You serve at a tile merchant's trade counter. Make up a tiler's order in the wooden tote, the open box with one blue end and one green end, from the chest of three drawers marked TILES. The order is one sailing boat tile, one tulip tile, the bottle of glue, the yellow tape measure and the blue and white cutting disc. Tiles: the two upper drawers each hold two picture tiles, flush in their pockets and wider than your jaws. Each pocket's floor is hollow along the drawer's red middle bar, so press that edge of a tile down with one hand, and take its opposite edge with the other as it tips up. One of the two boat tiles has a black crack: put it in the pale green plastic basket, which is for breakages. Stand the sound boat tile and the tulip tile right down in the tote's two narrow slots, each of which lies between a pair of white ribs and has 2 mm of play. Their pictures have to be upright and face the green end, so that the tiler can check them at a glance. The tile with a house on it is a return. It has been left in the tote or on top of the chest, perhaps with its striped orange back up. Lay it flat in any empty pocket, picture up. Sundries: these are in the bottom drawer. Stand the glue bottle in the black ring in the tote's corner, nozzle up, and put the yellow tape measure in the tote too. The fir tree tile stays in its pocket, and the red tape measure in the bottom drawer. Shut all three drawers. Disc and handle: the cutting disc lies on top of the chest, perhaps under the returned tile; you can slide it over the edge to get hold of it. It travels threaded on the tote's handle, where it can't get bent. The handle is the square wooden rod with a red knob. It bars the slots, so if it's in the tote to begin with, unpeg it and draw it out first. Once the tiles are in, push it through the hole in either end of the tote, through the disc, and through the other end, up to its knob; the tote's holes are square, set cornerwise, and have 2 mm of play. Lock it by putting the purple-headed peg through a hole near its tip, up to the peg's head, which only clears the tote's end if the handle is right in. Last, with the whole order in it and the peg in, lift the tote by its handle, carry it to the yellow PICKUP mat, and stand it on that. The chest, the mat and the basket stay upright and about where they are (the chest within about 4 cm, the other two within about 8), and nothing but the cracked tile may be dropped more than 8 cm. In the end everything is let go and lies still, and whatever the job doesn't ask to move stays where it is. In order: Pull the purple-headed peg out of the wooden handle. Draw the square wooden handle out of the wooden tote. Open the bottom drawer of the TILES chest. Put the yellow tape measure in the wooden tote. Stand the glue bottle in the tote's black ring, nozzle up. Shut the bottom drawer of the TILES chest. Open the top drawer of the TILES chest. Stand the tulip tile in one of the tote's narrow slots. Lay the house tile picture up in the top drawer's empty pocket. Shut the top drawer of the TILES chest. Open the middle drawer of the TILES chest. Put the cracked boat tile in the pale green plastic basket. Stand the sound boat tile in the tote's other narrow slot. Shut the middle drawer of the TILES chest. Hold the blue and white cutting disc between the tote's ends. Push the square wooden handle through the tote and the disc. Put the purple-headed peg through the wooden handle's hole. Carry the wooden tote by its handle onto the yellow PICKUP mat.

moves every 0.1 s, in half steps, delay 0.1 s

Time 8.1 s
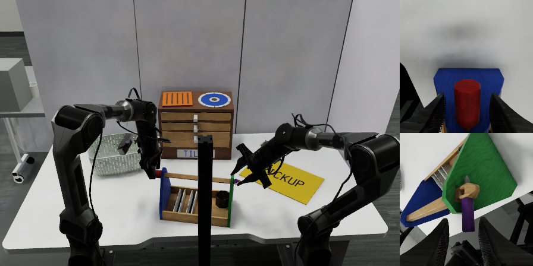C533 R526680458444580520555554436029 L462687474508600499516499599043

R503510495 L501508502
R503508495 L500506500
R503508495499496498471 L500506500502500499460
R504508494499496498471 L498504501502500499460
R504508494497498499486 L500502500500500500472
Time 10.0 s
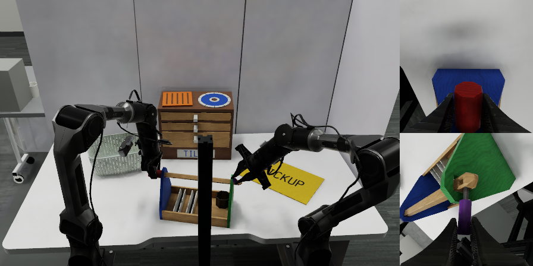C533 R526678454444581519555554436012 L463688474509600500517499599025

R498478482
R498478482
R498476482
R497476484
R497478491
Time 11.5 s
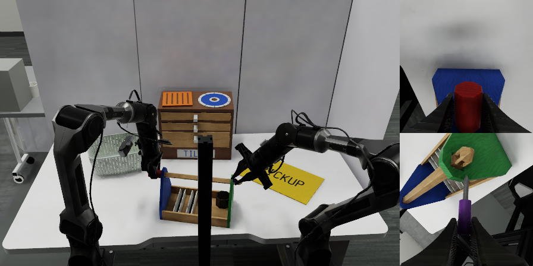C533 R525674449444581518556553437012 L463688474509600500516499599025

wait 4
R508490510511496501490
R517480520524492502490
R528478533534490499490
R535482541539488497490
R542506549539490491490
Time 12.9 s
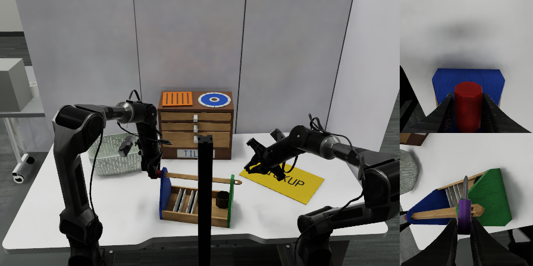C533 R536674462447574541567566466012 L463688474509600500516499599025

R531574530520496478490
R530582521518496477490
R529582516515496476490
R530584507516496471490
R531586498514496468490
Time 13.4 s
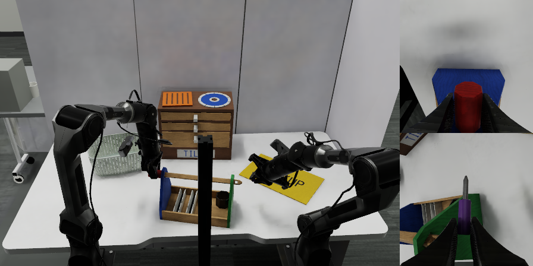C533 R542688467456575550578559479012 L463688474509600500516499599025

R525570494512496473490
R521564487514494472490
R517562482516490467490
R516556480519488464490
R518546483520488459490
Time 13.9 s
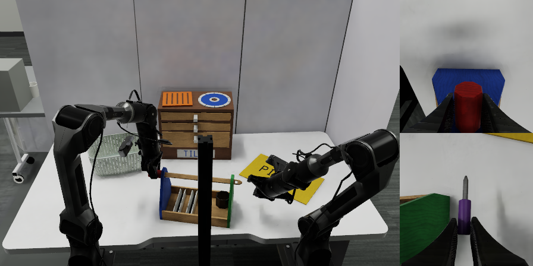C533 R545702465468577555589544490012 L463688474509600500516499599025

R522538490518492458490
R525532494514494455490
R521532495511498452490
R518532496509500453490
R511534501508502461490
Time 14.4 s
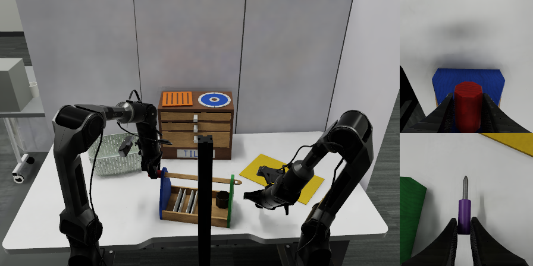C533 R548709463487578561599516501012 L463688474509600500516499599025

R505534503507502470490
R503526501504502482490
R505524503504504492490
R507524502
R505522503
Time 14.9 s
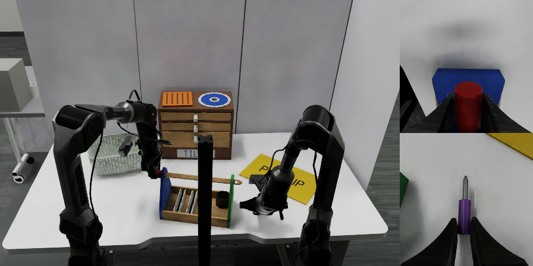C533 R548715463499577563600500501012 L463688474509600500516499599025

R504520501
R506514500
R508514499
R508516497
R509520497
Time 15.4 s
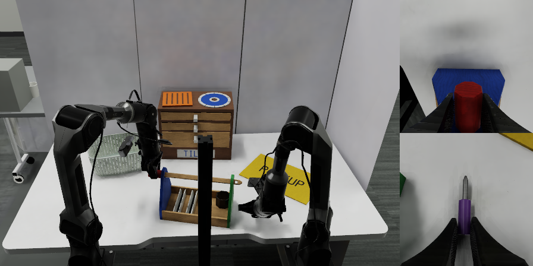C533 R547718463499577564600501500012 L463688474509600500516499599025

R509516497
R510510499
R509506497
R509506495
R511508494
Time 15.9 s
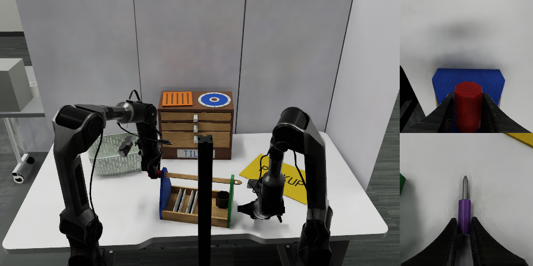C533 R546719464499576565600502500012 L463688474509600500516499599025

R511506494499498496515
R511506494499500496515
R511506494497500497511
R505502496
hold
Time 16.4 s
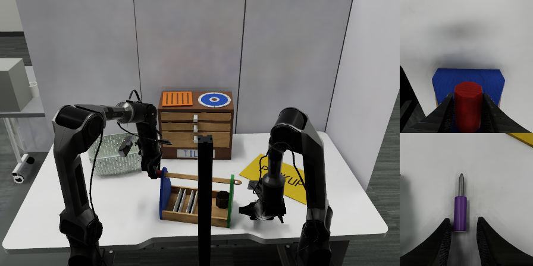C533 R548720463500576565600500500025 L463688474509600500516499599025

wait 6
R498498501
R494480483
R492462465499498503500
R481462456494492508500
R472472455490488514500
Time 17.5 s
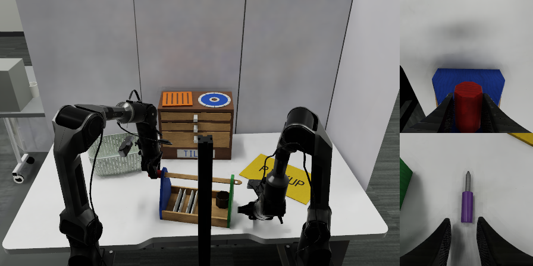C533 R546716460497576564600503502025 L463688474509600500516499599025

R449484456486482522500
R434490455484478527500
R430492454482476527500
R428490455481474530500
R434490455482476527500
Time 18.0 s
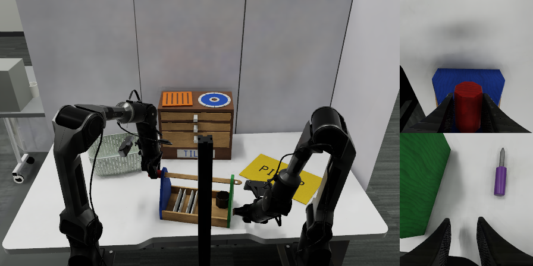C533 R536713451477581554597519513025 L463688474509600500516499599025

R438488455481476523500
R445488449477478520500
R447486444472478518500
R450482445467482515500
R453478448461484511500
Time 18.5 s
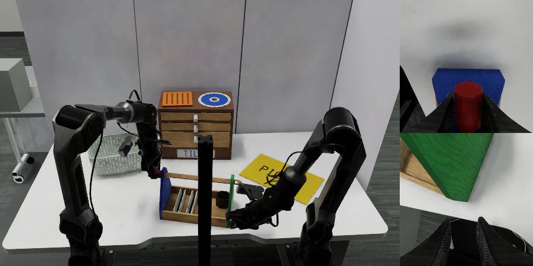C533 R526712440458584535590536523025 L463688474509600500516499599025

R457472460460490505500
R459466467456496502500
R469462477461500496500
R480460486467506490500
R500466500482508483500
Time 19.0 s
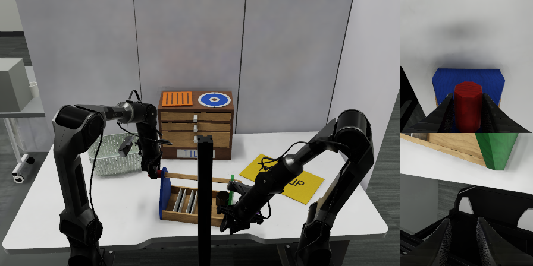C533 R518707432454589507589544514025 L463688474509600500516499599025

R512470511494510477500
R519472525507514470500
R520470535516516467500
R514468546523520467500
R509468552524522466500
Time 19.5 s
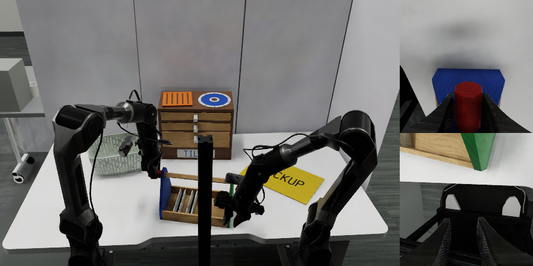C533 R521701435473596509596527505025 L463688474509600500516499599025

R505472558524526466500
R503476560524528466500
R502484561522528471500
R501492559521526474500
R502510548515520482500
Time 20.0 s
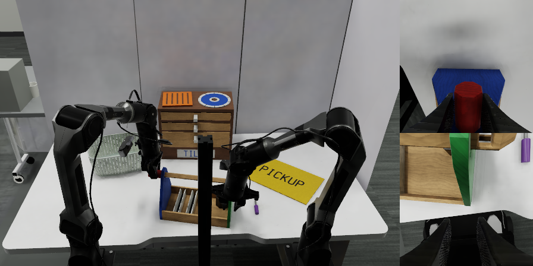C533 R522696446496596528599506491025 L463688474509600500516499599025

R501524540511514488500
R500538532506506494500
R495546529
R494534519
R496520512
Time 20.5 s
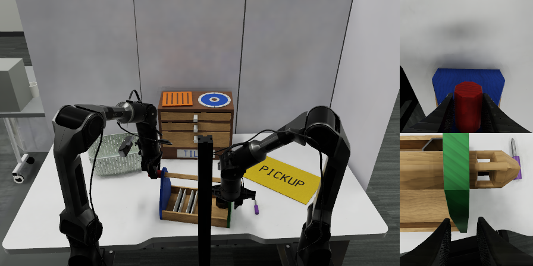C533 R523702452505594533599500485025 L463688474509600500516499599025

R498508507
R499506504
R499506503499500498482
R499504503499500498482
R499502503500500500492
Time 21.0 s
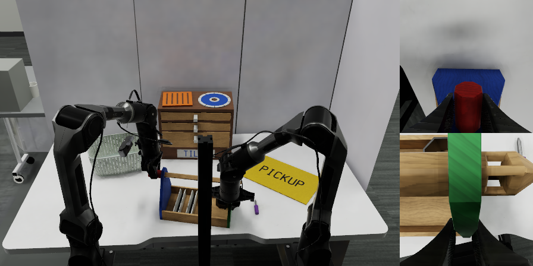C533 R523704453505594533599500485012 L463688474509600500516499599025

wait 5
L486500503
L472498505
L462498507
L456498507
L449496507
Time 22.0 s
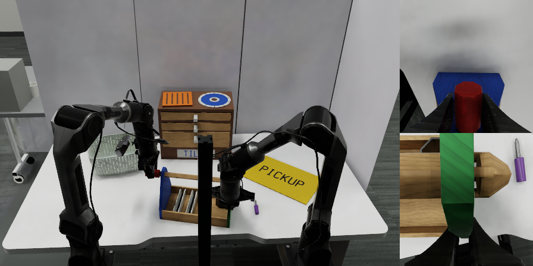C533 R523704453506594533599500484009 L460688475509600499516499599025

L446496508503500501490
L436498509
L427498510
L419496511
L415496512
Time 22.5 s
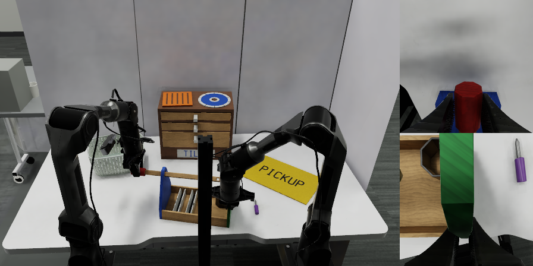C533 R523704453506594533599500484009 L447688477509600500516499599025

L413496512
L415496512501502502490
L417496509
L417494511
L415494512
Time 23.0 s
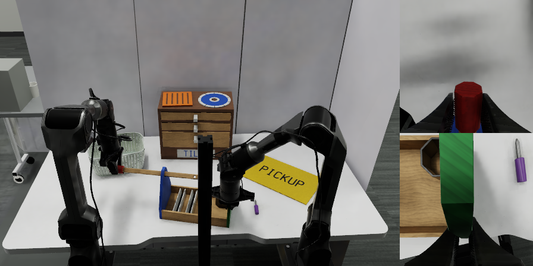C533 R523704453506594533599500484009 L428688480508600501516498599025

L415496512
L417496511
L419496511
L425496510500502500490
L436496509
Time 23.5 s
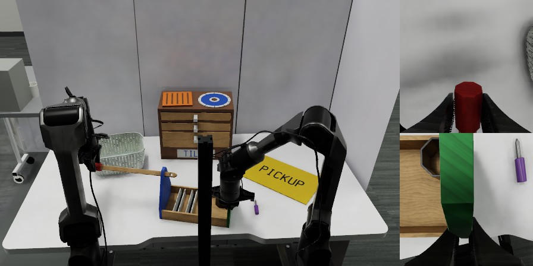C533 R523704453506594533599500484009 L410688483507600501516498599025

L448498507
L468498505
L475498502501502497490
L477496501
L477496501
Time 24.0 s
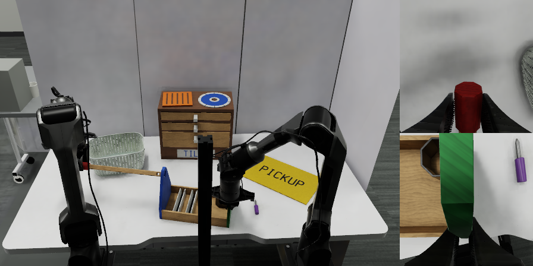C533 R523704453506594533599500484009 L400688484507600502516497599025

L482496504
L486496503
L486496503501498497490
L486496503
L486496503
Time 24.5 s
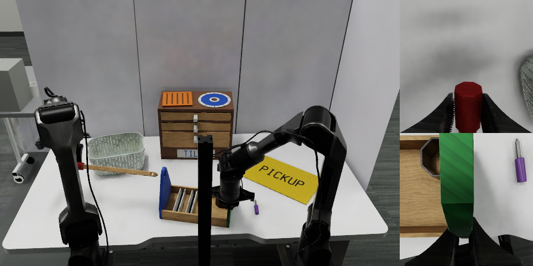C533 R523704453506594533599500484009 L396689484507600502516497599025

L493496504
L499496503
L505496503
L504496501
L504496501
L504496501
L504496501
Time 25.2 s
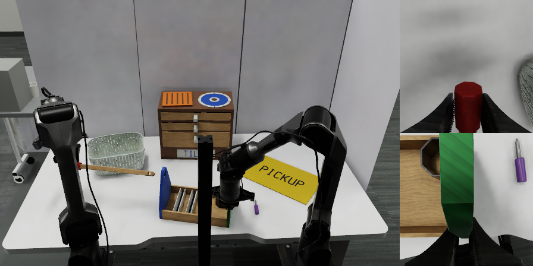C533 R523704453506594533599500484009 L394688485507600503515496599025

hold
hold
hold
hold
R500500500500500500520
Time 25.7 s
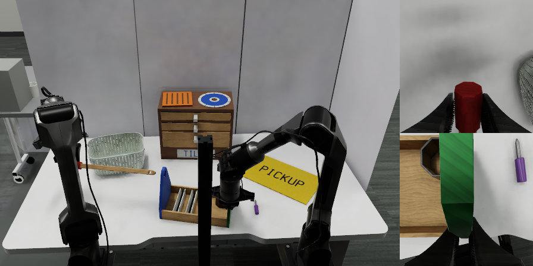C533 R523704453506594533599500484009 L394688485508600503515496599025

R500500500500500500520
R503500501499500498511
R504498501
R506498500
R506498500
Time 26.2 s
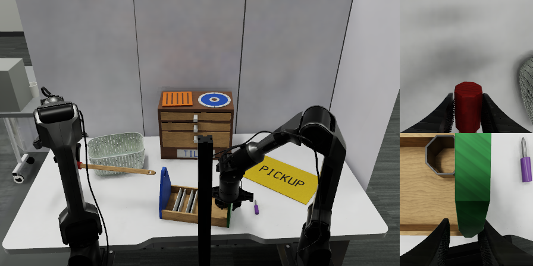C533 R522704453504594533599501486028 L394688485508600503515496599025

R502472493
R498448482
R488430477499502504500
R478426474497502510500
R468428481498500511500
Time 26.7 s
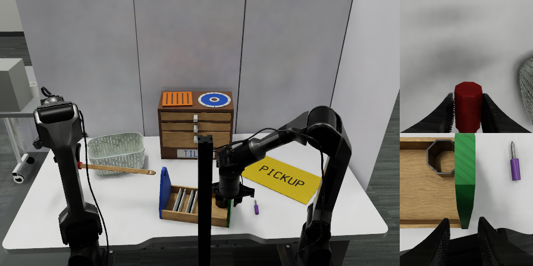C533 R522697452506594533599499485028 L394688485508600503515496599025

R462430488496500514500
R455436505500498513512 L482514491502494499490
R451442519504498511512 L466528480501486497490
R453458535509498508506 L456548464500476500490
R458474546510498505500 L454560457498470501490
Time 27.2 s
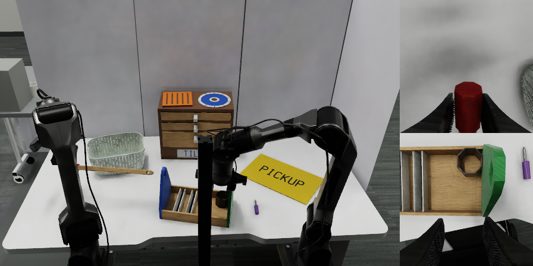C533 R513685452499594534599506486039 L391690482509600503511496599025

R469486544511498502500 L464554462498474501490
R472490556513498502500 L465554459498472501490
R467494566517498501500 L468556454499468503490
R469494563515498501500 L471552457499470503490
R467498570517496501500 L476550460499472503490
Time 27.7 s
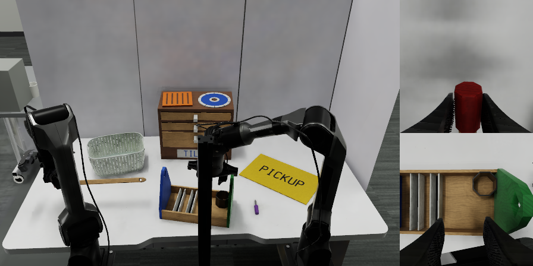C533 R508684462500591541599506486039 L384700473508600502492498600025

R466500579520496502500 L478548461501476502490
R466502581521494499500 L481546462500476500490
R469502584521494499500 L486544471500482500490
R471502588523494499500 L489542480500486500490
R472502592523496501500 L492540484499488503490
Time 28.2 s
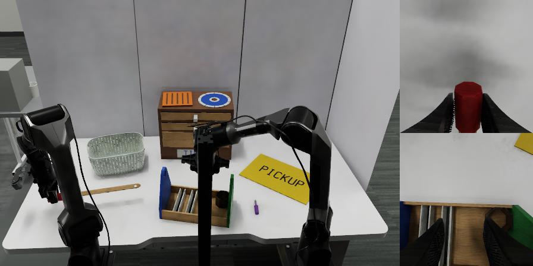C533 R504686477502586552599504489039 L380708466507600503478499598025

R478498565516496503500 L496530489499492503490
R479494564516496503500 L497528492
R478492573520496502500 L498530494
R477492588523496501500 L498534494
R482492565518498502500 L501528496
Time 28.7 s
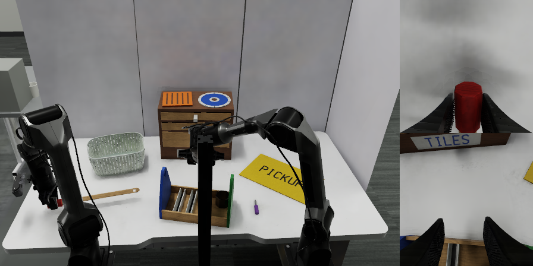C533 R501688492503579561600501493039 L379714465506600503475499597025

R482490565518498502500 L501524496
R479488575520498502500 L501522496
R477486588522496501500 L501526496
R482486565518496502500 L501520496
R484488565518496502500 L503514495
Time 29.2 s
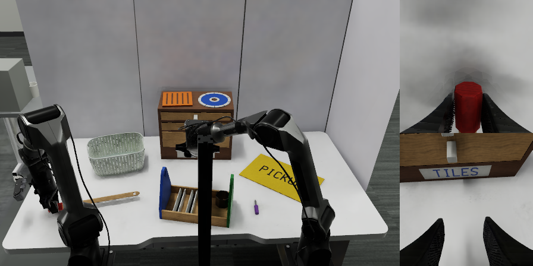C533 R498689507503571570600500495039 L379718464506600503474499596025

R481490574520496504500 L503508495
R478492584520494504500 L503508495
R480498589520494502500 L503508495500500500516
R482502591520494502500 L503508495500500500516
R485500566515496501500 L501506497500500500513
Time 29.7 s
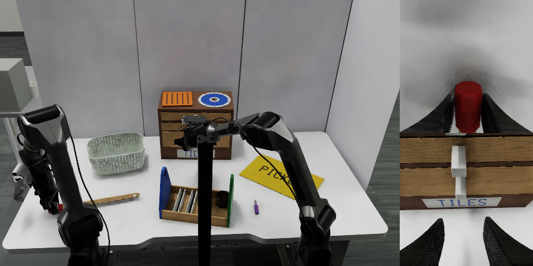C533 R495691522502562578600499498039 L379718464506600503474499596032

R489502554510496503500 L501504497
R489506550506498504500
R488508546506498504500 L500474500
R491510543504498505500 L501444502
R493500528 L516428516504510501500
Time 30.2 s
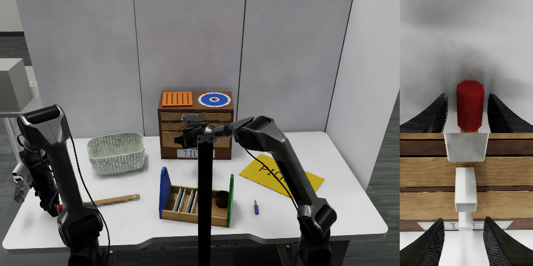C533 R494695532502559581600499499039 L379718464506600503474498596039

R492492515 L530422528506518500500
R492486507503498503470 L551434538507526502500
R491484505503498503470 L562446545509530501500
R491486505503498503484 L564454546509530501500
R491486505 L567456547511530501500
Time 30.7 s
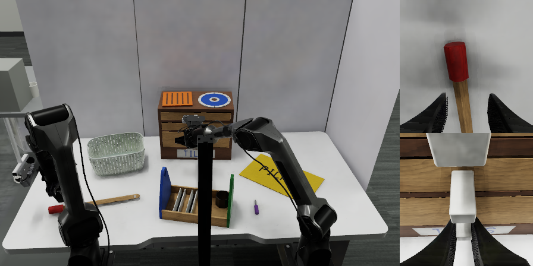C533 R495697535502559581600499498014 L387706470507600507486494599039

R491486505 L569456548511532501500
R491486505 L569456546511532501500
R490488476499496503505 L570456546513532502500
R491488448494496502500 L572454545513532502500
R493490429491498503500 L572454543513532502500
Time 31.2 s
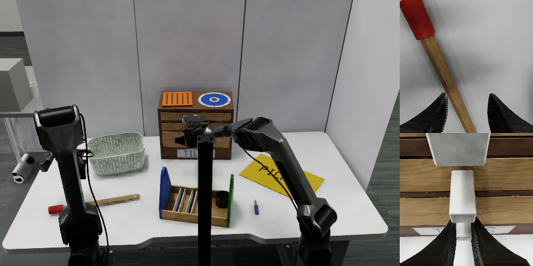C533 R495697534502559581600499499014 L401700478508599512508488599039

R494492413488498502500 L572454543513532500500
R494492407485498501500 L574454543515532499500
R494492409485498501500 L573454541515532499500
R494492409488498502500 L575452540515532501500
R493492411488498502500 L577452539515532501500
